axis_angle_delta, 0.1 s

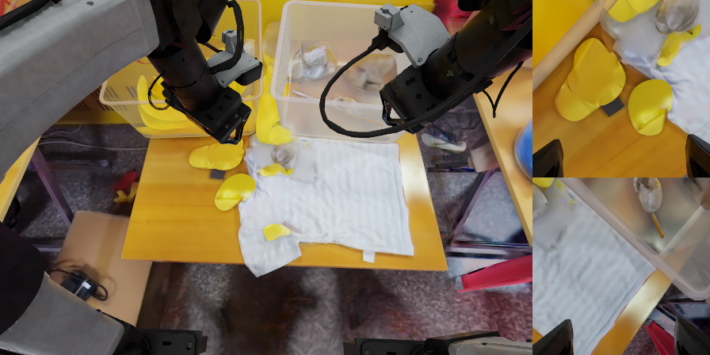R 337 -172 220, 34 6 -94, 59 -79 17, 64. L 346 107 150, 14 -13 -98, -62 -78 1, 75. Camera 48 9 551, 45 3 -89, 4 -100 -2

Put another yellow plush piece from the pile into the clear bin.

right position: 0.0 0.0 0.0; rotation: 0.37 0.89 -0.26 0.2; gripper: 6.5
left position: -2.7 -1.8 -1.8; rotation: -0.11 -0.11 -0.99 9.2; gripper: 7.5
